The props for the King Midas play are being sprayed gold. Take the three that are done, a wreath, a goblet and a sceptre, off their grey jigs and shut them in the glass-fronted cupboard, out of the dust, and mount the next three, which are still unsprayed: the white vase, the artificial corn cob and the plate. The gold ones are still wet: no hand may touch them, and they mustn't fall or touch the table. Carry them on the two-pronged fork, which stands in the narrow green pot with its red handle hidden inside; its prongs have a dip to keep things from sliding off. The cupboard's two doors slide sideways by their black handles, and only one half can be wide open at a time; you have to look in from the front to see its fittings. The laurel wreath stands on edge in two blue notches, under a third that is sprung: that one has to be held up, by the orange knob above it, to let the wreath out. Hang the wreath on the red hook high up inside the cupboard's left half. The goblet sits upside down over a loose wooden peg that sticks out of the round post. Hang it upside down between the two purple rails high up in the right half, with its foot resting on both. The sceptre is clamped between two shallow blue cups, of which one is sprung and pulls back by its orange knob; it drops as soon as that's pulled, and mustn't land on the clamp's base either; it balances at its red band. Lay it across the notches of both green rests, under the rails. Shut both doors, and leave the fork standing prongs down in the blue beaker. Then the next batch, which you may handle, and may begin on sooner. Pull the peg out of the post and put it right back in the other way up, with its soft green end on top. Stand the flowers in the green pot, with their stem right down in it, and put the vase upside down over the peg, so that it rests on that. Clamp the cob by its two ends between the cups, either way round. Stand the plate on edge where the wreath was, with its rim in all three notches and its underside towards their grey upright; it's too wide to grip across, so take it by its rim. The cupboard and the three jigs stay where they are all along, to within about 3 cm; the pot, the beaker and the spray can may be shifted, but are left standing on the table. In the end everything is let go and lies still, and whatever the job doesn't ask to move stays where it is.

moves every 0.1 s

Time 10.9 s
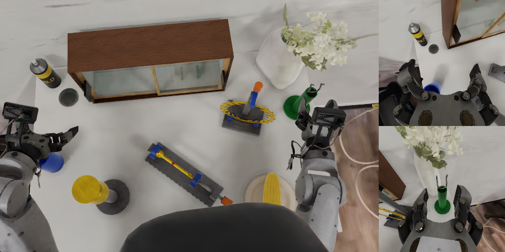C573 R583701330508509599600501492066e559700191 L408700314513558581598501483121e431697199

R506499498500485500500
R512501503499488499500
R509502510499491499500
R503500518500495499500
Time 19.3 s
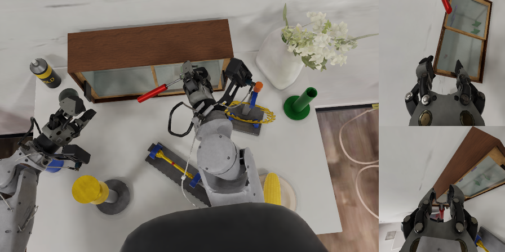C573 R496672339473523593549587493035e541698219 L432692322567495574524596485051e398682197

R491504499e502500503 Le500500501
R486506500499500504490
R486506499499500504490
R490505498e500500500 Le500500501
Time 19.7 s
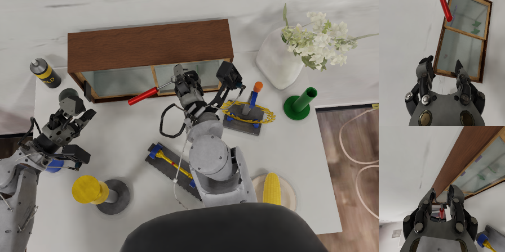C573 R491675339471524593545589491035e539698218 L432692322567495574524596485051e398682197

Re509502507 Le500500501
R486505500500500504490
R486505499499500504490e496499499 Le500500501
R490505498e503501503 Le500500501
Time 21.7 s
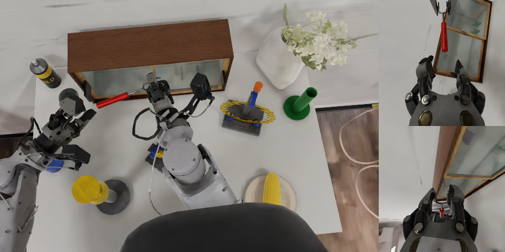C573 R473685338466524591526595484035e538697221 L432692322567495574524596485051e398682197

R494501500500500502490
R494500500e504500507
R495501500500500502490e507501509
R498499501
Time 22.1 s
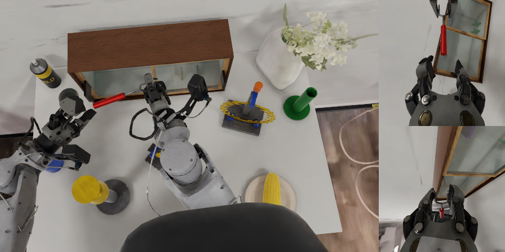C573 R471685338466524591524596484035e539697222 L432692322567495574524596485051e399682197

hold
R499498500
R499498500
R499498500
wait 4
L512498503
L524495507
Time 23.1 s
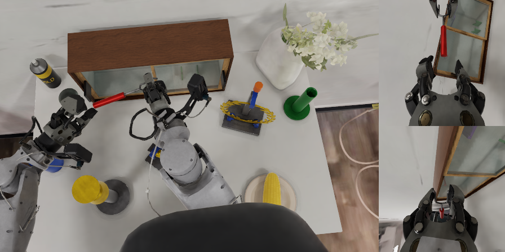C573 R471685338466523591524596484035e540697223 L432691322567495575524596485051e399682198

L530494507
L525495506
L520497505500500501500
L512498503
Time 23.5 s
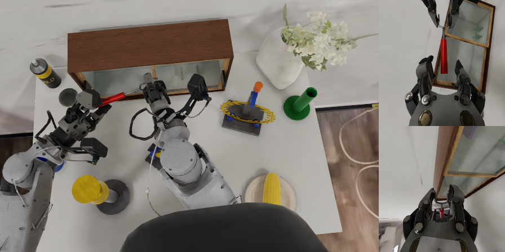C573 R471685338466523591524596484035e540697223 L443689325567495574524596485051e402685199

L510498502
L509499502
L510499502
L509500502
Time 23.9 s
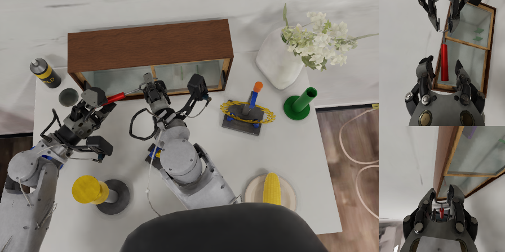C573 R471685338466523591524596484035e540697223 L446688326567495574523596485051e402685200

L508500502
L508499502
L507499502499500500500
L507499501
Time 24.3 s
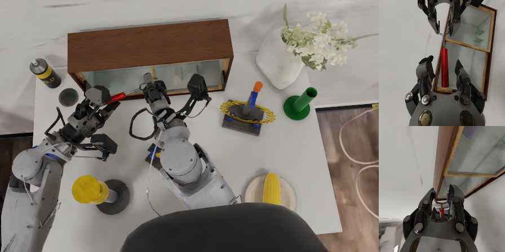C573 R471685338466523591524596484035e540697223 L448688327566495575524596485051e403686201

L504500500499500500460
L502501500500500500460
L501501500500500500462
L501502500500500500481
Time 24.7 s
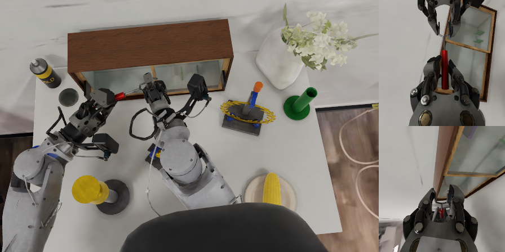C573 R471685338466523591524596485035e540697223 L449687327566495575524596485016e404686201

L501501500500500500485
L501501500500500500485
L501501500500500500485
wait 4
R500500500500500500536
R500500500500500500536
R500500500500500500532
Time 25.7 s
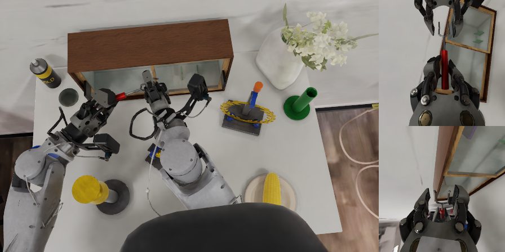C573 R471685338466523591524596485062e540697223 L450688327566495575524596485016e404686201

R500500500500500500513
hold
hold
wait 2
R514496496
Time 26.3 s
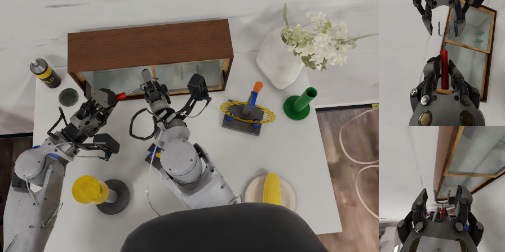C573 R471684337466523591524596485069e540697222 L450688327566495575524596485016e404686201

R528492493
R525495495
R526496496
R530494493
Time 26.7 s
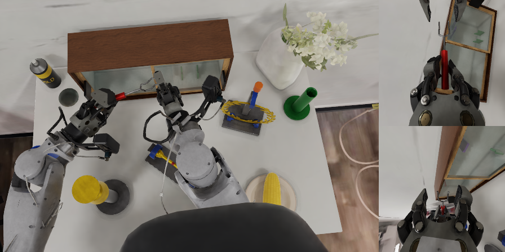C573 R479682335465523591524596485069e545699220 L450688327566495575524596485016e404686201

R526495496
R513499499501497497500 L493487497499501497490
R504501501502492494500 L487473494498502494490
R505499503504491492500 L484465493499503493490
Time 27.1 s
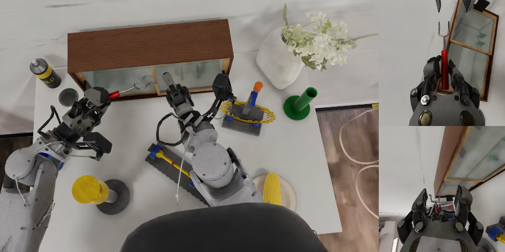C573 R484680334461523589528595487069e552701221 L447683326567494574528594483016e402685200

R505499503503495494500 L490478495500502496490
R505499503502494494500 L490479494499502495490
R502499501503491493500 L488474490498503493490
R505498503504491492500 L485468490499502493490
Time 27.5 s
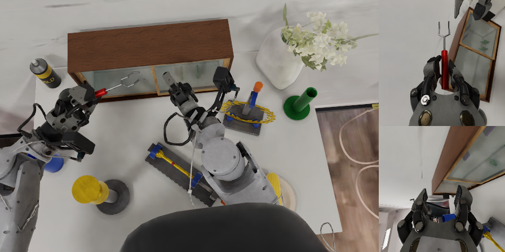C573 R485680334452524584538592495069e562700228 L441671323569488571537591479016e400683198

R504498503504490492500 L485473484496501492490
R504497503505488491500 L485477477494501490490
R505498504504491492500 L488484479495501493490
R505498504504492492500e517494513 L490492476494500494490
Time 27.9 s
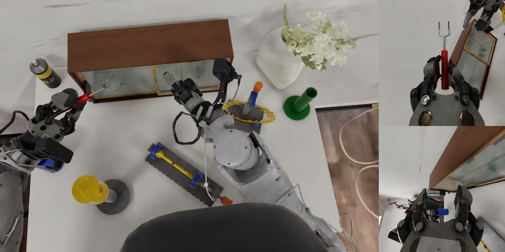C573 R485679335442525578547588507069e572697235 L436663315569485571547584472016e398681191

R503499502504490492500e516493513 L490496469492499493490
R505499504504491493500 L491498467492499493490
R507499506503493492500 L492501467492499493490
R506499505503492492500 L492503465491498492490
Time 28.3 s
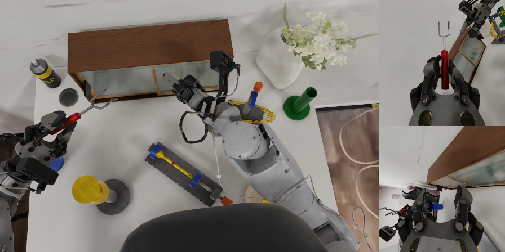C573 R486679335436528571553583516069e577695239 L433661304567486573555576464016e400680180

R505499504503491492500 L491504463490498492490
R505500504502495495500 L495503476494499496490
R505500503502496494500 L494503477494499496490
R505502502501494493500 L494502470492499493490
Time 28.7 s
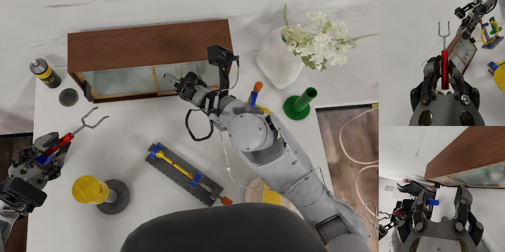C573 R487679336431532564559577525069e582691245 L430662290565488576563565456016e404677166

R507502504502494492500 L492503464490498492490e510478460
R506501504501497494500 L495503477494498496490e502479472
R506502503501497494500 L495505476493499497490
R508504503500496492500 L494503469492499494490
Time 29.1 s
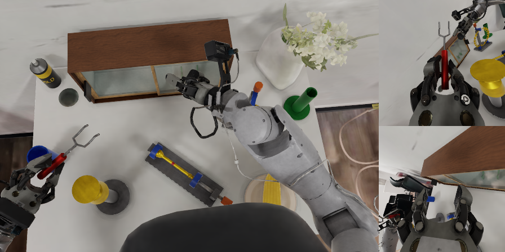C573 R488680336430538560564571530069e586687249 L428663279562491578568554451016e407669154

R510505504500496491500 L491503464491498492490
R508502504501498494500 L494503477494498495490e502471476
R508503504500499493500 L494503476493499496490e499464476
R510506503499498491500 L496504468491500494490
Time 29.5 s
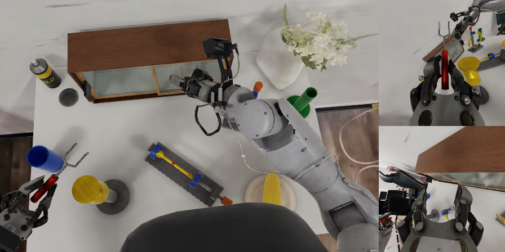C573 R491682337431545557569564532069e589683252 L425664268560494579574543447016e410658144

R512505505499498490500e505490509 L493504464490498493490
R509503504500499494500e502495505 L495503477493498495490e503465482
R509504504499500494500 L494503477493499496490e499460485
R512507504498501491500 L495507468490500494490
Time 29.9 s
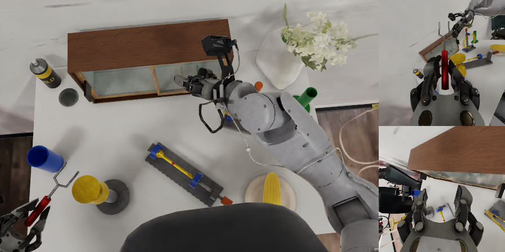C573 R494684337435552555574558533069e590680255 L423665258559497581577533445016e413647136

R515508505498501489500 L492507465489498493490
R517510505498501488500 L491512468488498495490
R521512506497503486500 L491518469487499496490e508468492
R517509505497503489500 L492517477489499498490e503475495
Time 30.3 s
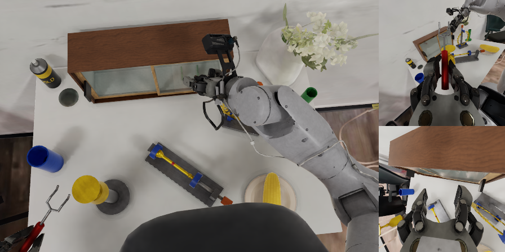C573 R501689339447566553585545529069e592674260 L420670244557507582580515442016e419634131

R516509505497503489500 L493523483488499500490
R520513505496504486500 L493530485486500501490
R517510505497504488500e497492508 L494526488488500501490
R516508505498504490500e495495506 L495525491489500501490
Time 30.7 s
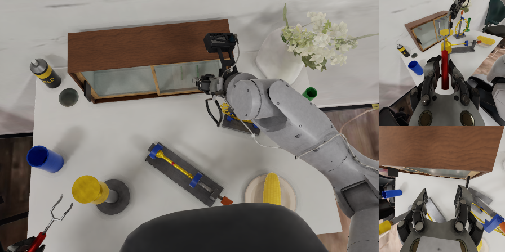C573 R508693340462576552592531522069e592669263 L417680239557521580580506441016e418629131

R513509503497503491500 L496525493489501501490
R512508503498503491500 L496524493490501502490
R510506504498503493500 L497518494492500501490
R506503502499501496500 L498511496496500500490
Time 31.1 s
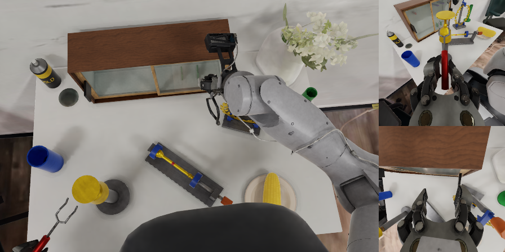C573 R512696341472582550596522518069e591666266 L415688237557531576580501440016e416628132

R507504503499502495500 L500505498
R509505502498502494500
R508505502498502495500
R507503503499502496500
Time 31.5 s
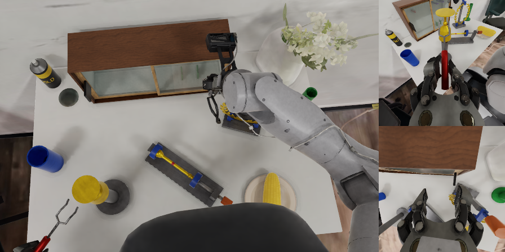C573 R515698341478584549597516516069e591664267 L415689236557532576580500440016e415628132

R506503502499501496500
R505503502499501496500
R505503502500501497500
R505503502500501497500
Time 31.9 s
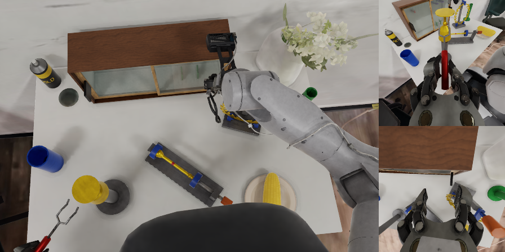C573 R517699342483586548598511514069e590662269 L415689236557532576580500440016e415628132

R505502501499501497500
R503501501
hold
hold
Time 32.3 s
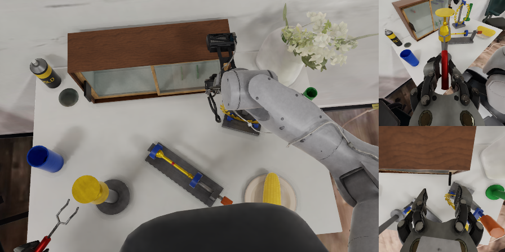C573 R518700342486587547599509514069e590661269 L415689236557532576580500440016e415627132

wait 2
R499511507 L506497510496502503490
R498522513 L512494519493505505490
R494527512 L517492521495505504490
R491524509 L515495518496503504490e493504503
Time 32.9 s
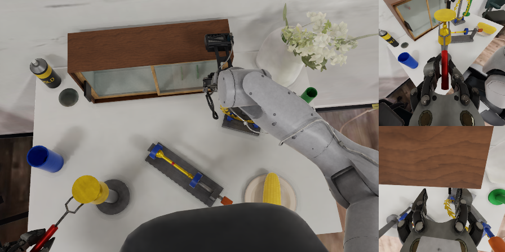C573 R517708347486587548599508513069e586664269 L420688243558541571577499437016e410625135

R478514501500495501500 L515496515497501503490e498509501
R467505495500492501500 L514493517499500502490
R475500495500494500500 L508496510
R474500494500493500500 L504495502e504509498
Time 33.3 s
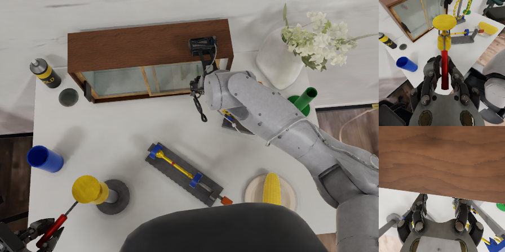C573 R508710346482587547598509520069e581666270 L424686248558543569577500436016e409627135

R469500493500491500500 L499494499e510511495
R475500494500494500500 L499493501
R474500494500494500500 L499493500
R469500494500492500500 L500492499
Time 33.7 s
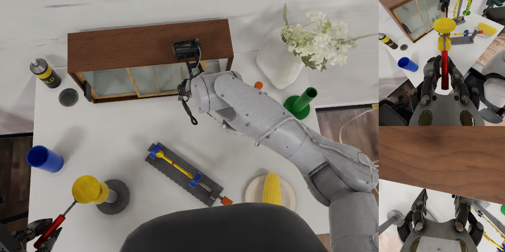C573 R499710344479587545595508529070e576665271 L424684247557543569577500436016e411629134

R475499494500493501500 L500495499e506505497
R475499493500493501500e484503500 L500492498501499499490e510507496
R470500494500492500500 L499487499503498498490
R474500493499494501500 L500491499
